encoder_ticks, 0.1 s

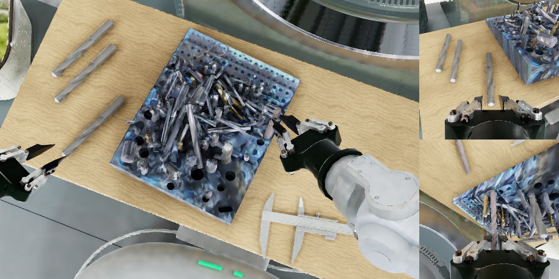R joints 47 46 -101 124 -79 10 -24, 433 6 410, 43 54 -73, -77 63 1, 11. L joints 128 -49 -63 -123 -34 19 22, 276 347 297, 64 -29 -71, -41 -91 0, 28. Camera 202 34 1221, 20 7 -98, 34 -94 0
2581,2571,901,3457,1153,2161,1773,11,3503,1495,1334,647,1666,2266,2293,28

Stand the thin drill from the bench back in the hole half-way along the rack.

2568,2574,895,3451,1141,2152,1772,0,3503,1495,1334,647,1666,2266,2293,29
